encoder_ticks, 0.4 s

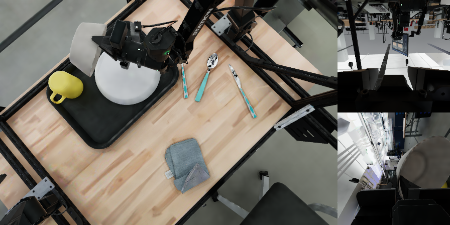R joints -10 111 46 75 49 83, 210 -37 230, 86 50 12, 9 8 -99, 5. L joints -2 22 45 -25 -3 2, -2 247 387, 0 -100 -1, 100 0 3, 50. Camera -116 -11 701, 10 -7 -99, -68 -73 -1
1935,3314,2575,2896,2602,2993,5,2020,2294,2556,1763,2017,2069,50

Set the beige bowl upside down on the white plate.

1936,3370,2569,2967,2607,2982,0,2020,2294,2556,1763,2017,2069,50
